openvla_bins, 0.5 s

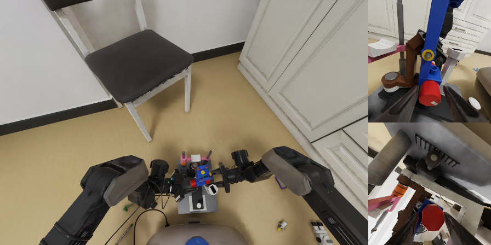R 103 258 617, -97 22 8, 22 98 0, 42. L 39 271 609, 89 15 44, 23 68 -69, 41. Camera 823, 0 -51 -86

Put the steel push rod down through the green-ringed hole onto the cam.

146 123 127 129 128 127 116 111 119 118 129 129 127 112
